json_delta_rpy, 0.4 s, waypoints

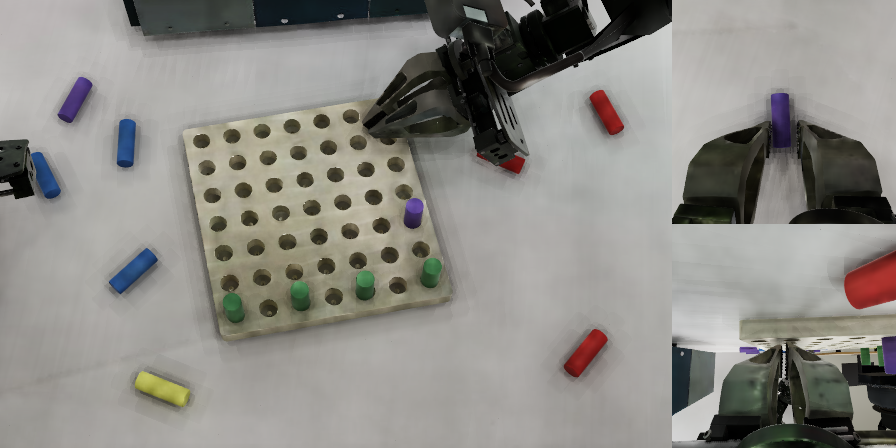R 401 -31 28, -17 82 -55, -98 -18 3, 2. L 264 293 15, -49 -10 -87, -21 98 1, 18. Camera -1 5 702, 42 0 -91, 0 -100 0

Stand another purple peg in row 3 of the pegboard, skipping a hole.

{"right": {"position": {"x": -5.0, "y": 0.1, "z": -13.9}, "rotation": {"roll": -2.1, "pitch": 0.1, "yaw": 0.6}, "grip": 0.01}, "left": {"position": {"x": -1.1, "y": -3.4, "z": -0.8}, "rotation": {"roll": -0.6, "pitch": -0.2, "yaw": -0.3}, "grip": 0.00}}
